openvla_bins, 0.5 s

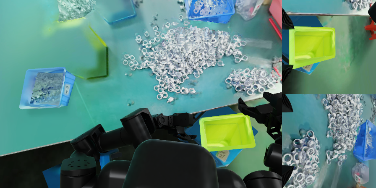R 468 5 766, -6 -56 82, 97 -24 -9, 94. L 247 157 826, 82 22 53, -5 95 -32, 69. Camera 909, -14 -28 -95

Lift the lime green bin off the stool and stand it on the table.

128 128 128 128 128 128 255 174 184 164 139 129 126 165
